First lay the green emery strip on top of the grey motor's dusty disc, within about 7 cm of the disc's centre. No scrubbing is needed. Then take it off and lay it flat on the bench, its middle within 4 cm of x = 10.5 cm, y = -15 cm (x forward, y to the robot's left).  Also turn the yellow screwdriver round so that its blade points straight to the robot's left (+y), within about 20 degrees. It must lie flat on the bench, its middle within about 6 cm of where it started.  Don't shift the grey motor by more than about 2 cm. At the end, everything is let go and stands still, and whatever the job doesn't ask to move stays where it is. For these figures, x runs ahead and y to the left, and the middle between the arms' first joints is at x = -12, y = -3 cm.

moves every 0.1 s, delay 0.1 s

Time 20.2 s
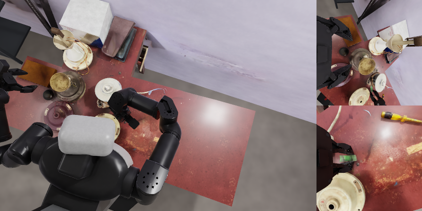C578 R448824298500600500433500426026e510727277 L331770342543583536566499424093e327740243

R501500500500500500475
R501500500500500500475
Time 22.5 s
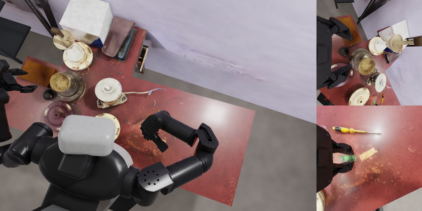C578 R489824271500600500425500434026e549724246 L331770342543583536566499424093e327740243

hold
R500500500500500500525
R501499500500500500525
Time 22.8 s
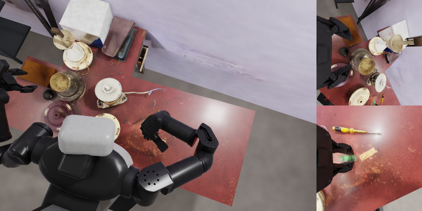C578 R489824271500600500425500434026e549724246 L331770342543583536566499424093e327740243

R501495500500500500522
R501490500500500500509
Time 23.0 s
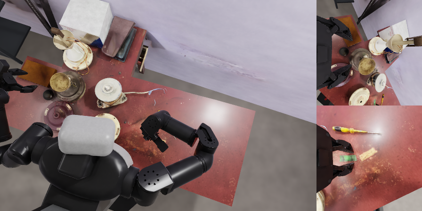C578 R489824271500600500425500434044e549724246 L331770342543583536566499424093e327740243

R506473510
R510458519501502500500
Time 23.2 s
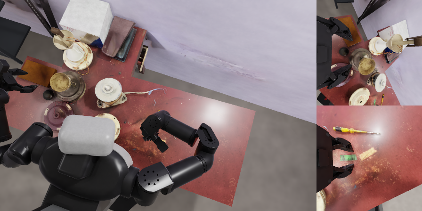C578 R489821270500600499425499434049e550723246 L331770342543583536566499424093e327740243

R519464538502506500500
R525478547502508500500
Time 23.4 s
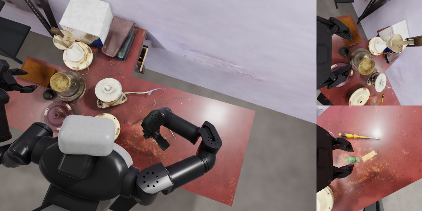C578 R491813274499600498424499435049e551719247 L331770342543583536566499424093e327740243

R530492553502510499500
R528500552501510499500
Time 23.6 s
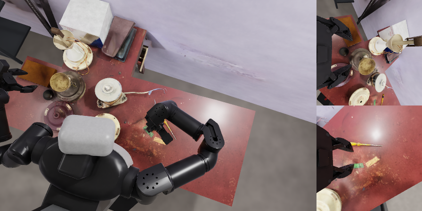C578 R496810283499600499420499440049e552715249 L331770342543583536566499424093e327740243

R523509542501508500500
R517514534501505500500
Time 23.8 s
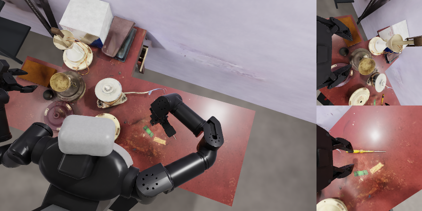C578 R501811293500600500416499445049e551715252 L331770342543583536566499424093e327740243

R509516517
R503515508e496498507
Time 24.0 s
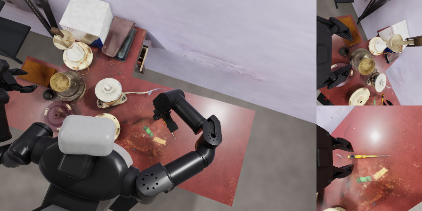C578 R505815299500600500415500448049e549715254 L331770342543583536566499424093e327740243

R501509502e499496504
R503502501
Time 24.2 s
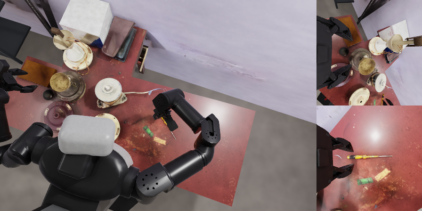C578 R504817300499600500414499448049e549715255 L331770342543583536566499424093e327740243

hold
hold
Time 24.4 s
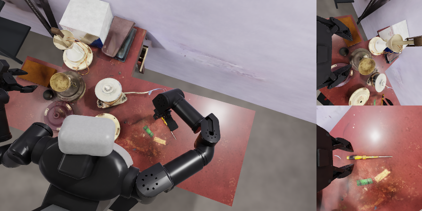C578 R505818300500600500414500448049e548715255 L331770342543583536566499424093e327740243

hold
R501503502
R501507503500498500500
R500512502
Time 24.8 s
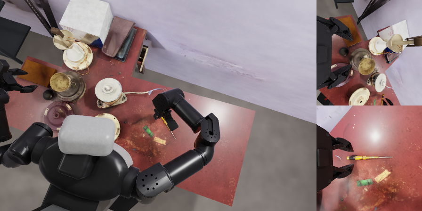C578 R505818301500600500415500448049e548715255 L331770342543583536566499424093e327740243

R500516499500498500500
R500514498e498499504
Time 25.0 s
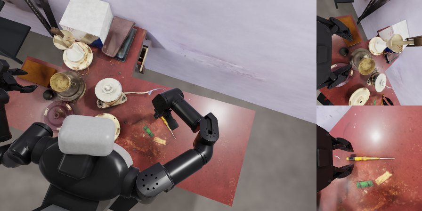C578 R505821301500600501416500446049e547716256 L331770342543583536566499424093e327740243

R499510497e498497505
R501503500
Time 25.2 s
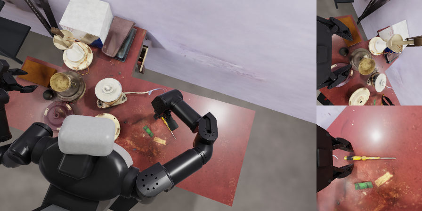C578 R505824301499600500416500446049e547716256 L331770342543583536566499424093e327740243

hold
hold
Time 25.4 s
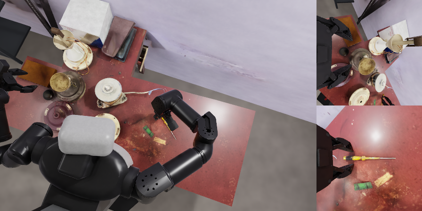C578 R505824300500600500416500446049e547716257 L331770342543583536566499424093e327740243

hold
hold
R500500500500500500460
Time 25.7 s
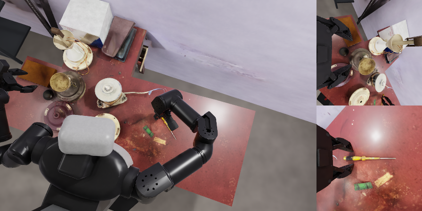C578 R505824301500600500416500446049e547716257 L331770342543583536566499424093e327740243

R500500500500500500460
R500500500500500500460
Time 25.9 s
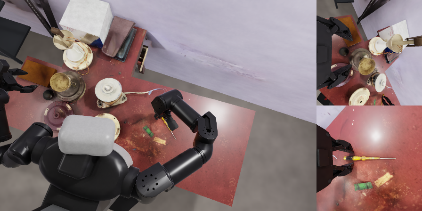C578 R505824301500600500416500446031e547715257 L331770342543583536566499424093e327740243

R500500500500500500478
R500500500500500500482
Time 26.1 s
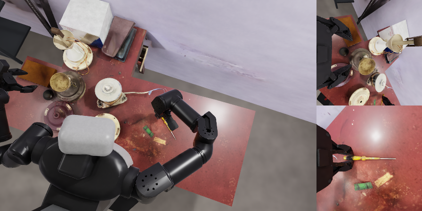C578 R505824301500600500416500446019e547715257 L331770342543583536566499424093e327740243

R500500500500500500482
R501493500500500500482
R501485499500501500490
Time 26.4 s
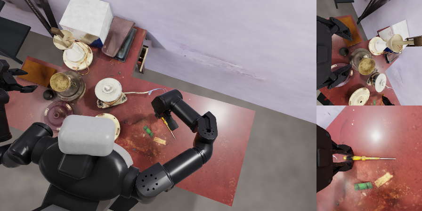C578 R505824300500600500416500446019e547715257 L331770342543583536566499424093e327740243

R506480496500517500490
R511479494500532500490
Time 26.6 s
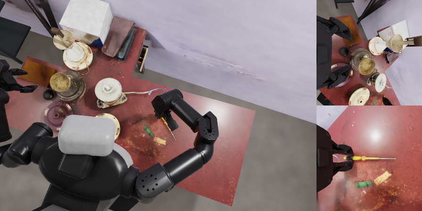C578 R505820300500600500413500450019e548714256 L331770342543583536566499424093e327740243

R517489489500541500490
R517498486500544500490
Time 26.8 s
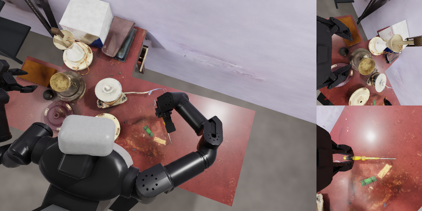C578 R508817299500600501403500474019e552714250 L331770342543583536566499424093e327740243

R516501481499545501490
R515500481499545501490
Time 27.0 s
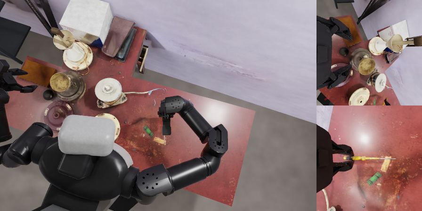C578 R511816297500600501400500507019e556714242 L331770342543583536566499424093e327740243

R514501482499544501490
R512502483499543501490e506508461
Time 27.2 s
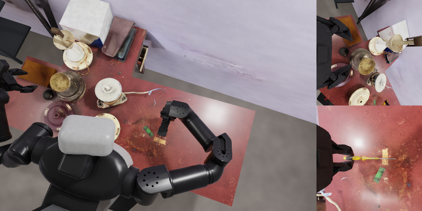C578 R515816295500600501408500540019e559715234 L331770342543583536566499424093e327740243

R513501483499543501490e504508463
R512501482499544501490
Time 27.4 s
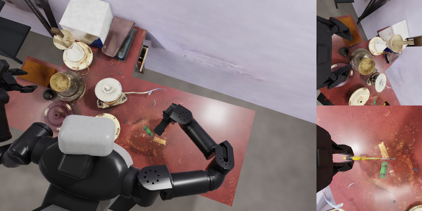C578 R518817292501600501426500567019e560716226 L331770342543583536566499424093e327740243

R513500482499544501490
R511500482499544501490
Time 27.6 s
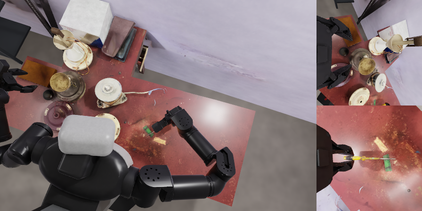C578 R521817289501600501452500588019e560717221 L331770342543583536566499424093e327740243

R512500483500545500490
R511500484500544501490
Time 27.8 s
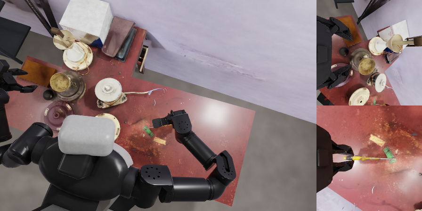C578 R524817286501600501484500599019e560717217 L331770342543583536566499424093e327740243

R508507487500535501490
R507513491500526501490e491519492
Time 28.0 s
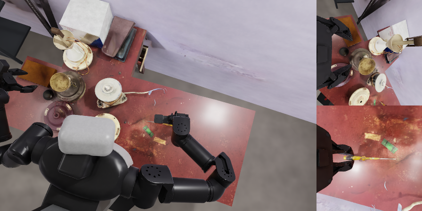C578 R527817283501600501515499599019e559719215 L331770342543583536566499424093e327740243

R500515494500513501490e491518494
R500515497499505501490
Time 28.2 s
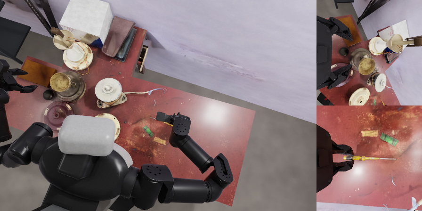C578 R528820282501600501530499595019e558722214 L331770342543583536566499424093e327740243

R499511499
R500507500
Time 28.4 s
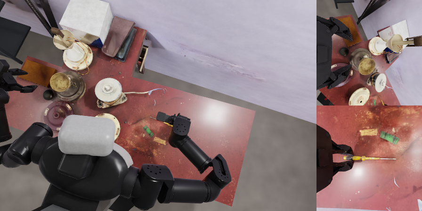C578 R528823282500600500532500595019e557724214 L331770342543583536566499424093e327740243

R500503500
R500501499
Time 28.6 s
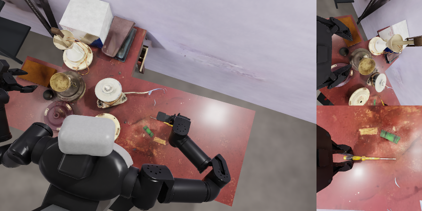C578 R528824282500600500532500595019e557725214 L331770342543583536566499424093e327740243

hold
hold
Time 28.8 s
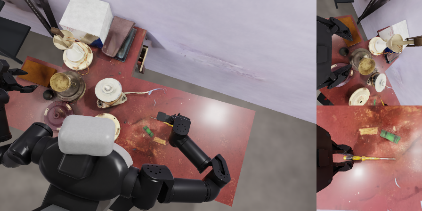C578 R528824282500600500532500595019e557725214 L331770342543583536566499424093e327740243

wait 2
R500500500500500500532
R501500500500499500532
R501495500500499500528
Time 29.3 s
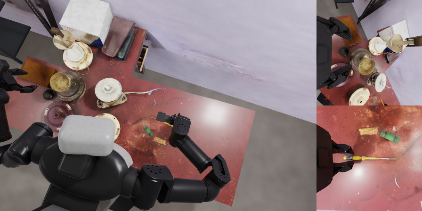C578 R528824282500600500532500595022e557725214 L331770342543583536566499424093e327740243

R502491500500500499512
R503472500
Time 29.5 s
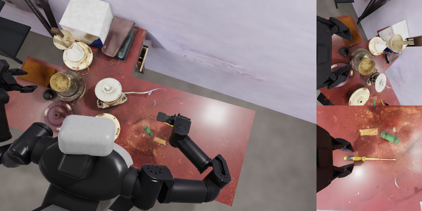C578 R528823281500600500532500595048e557724214 L331770342543583536566499424093e327740243

R504456498
R510449495
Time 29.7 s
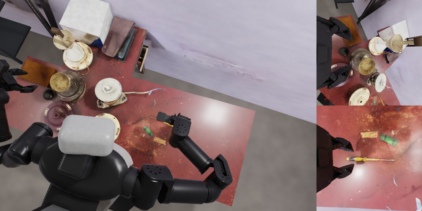C578 R529817280500600499532501595050e558721213 L331770342543583536566499424093e327740243

R513451491
R515460489
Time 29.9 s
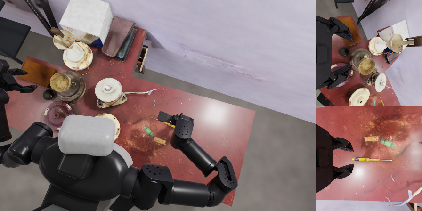C578 R531807278500600499532501595050e561715210 L331770342543583536566499424093e327740243

R514467490
R511478491
